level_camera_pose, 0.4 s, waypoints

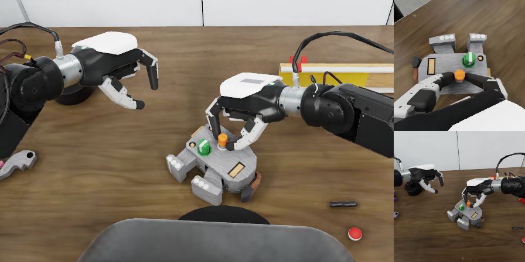R 0 800 469, -46 78 -41, -70 -4 71, 15, tips -5 126 180, -4 158 176, -14 122 115, -33 124 111, -52 127 109. L -133 744 537, 52 81 -25, 53 -8 84, 30, tips 9 118 180, 8 166 176, 17 123 114, 36 124 110, 55 127 108. Camera 864, -5 85 52, 100 6 0
R500700367454578459430496571015t500500500i500500500m500500500r500500500l500500500 L467686384552581475553492584030t500500500i500500500m500500500r500500500l500500500

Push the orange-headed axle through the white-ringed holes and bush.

R503696370454578458429496571023t500499500i500501500 L467686384552581475553492584036t500501500i500499500
